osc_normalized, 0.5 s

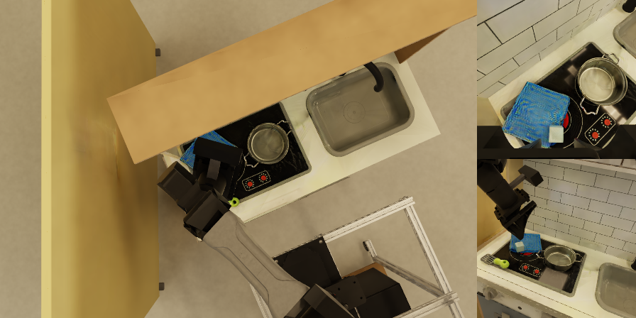R 384 103 77, 44 -39 -81, -63 -77 3, 45. Camera 346 70 1032, 5 -2 -100, -40 -92 0

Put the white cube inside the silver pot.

[0.008, -0.003, -0.094, 0.004, -0.002, 0.005, -0.19]
